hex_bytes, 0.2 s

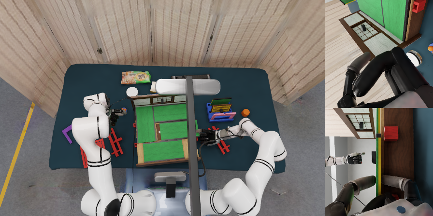R 209 1170 361, -96 0 27, 0 100 0, 7, tips 14 97 111, 5 111 147, -8 77 94, -25 82 77, -43 75 77. L -197 1044 420, 71 44 55, -57 82 9, 30, tips 20 94 119, 44 119 142, 34 76 79, 51 74 70, 61 80 51. Camera 1238, 1 92 40, 100 -1 0

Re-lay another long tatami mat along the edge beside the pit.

80874A7FB8017EF7F1FFF80080080080080080080080080080080080080080080085876F80B85187B830B72800800800800800800800800800800800800800800800
